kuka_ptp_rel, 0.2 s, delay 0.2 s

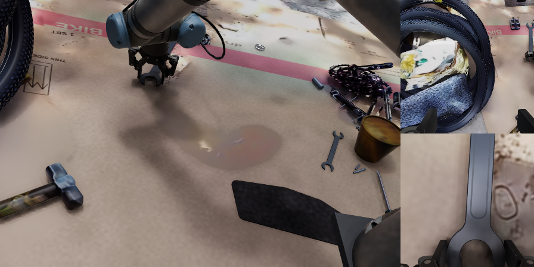R joints -53 -172 -55 -37 85 42, 751 -23 24, 16 -2 -99, -10 -99 0, 66. L joints -46 -53 -110 -86 72 41, 368 441 749, 48 -1 -88, -1 -100 0, 87. Camera -237 -61 708, 75 -11 -66, 3 -98 20

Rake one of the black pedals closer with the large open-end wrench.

R: PTP_REL {A1 -0.55, A2 -1.44, A3 3.62, A4 -2.25, A5 0.25, A6 -1.40}
R: GRIP(25.6)
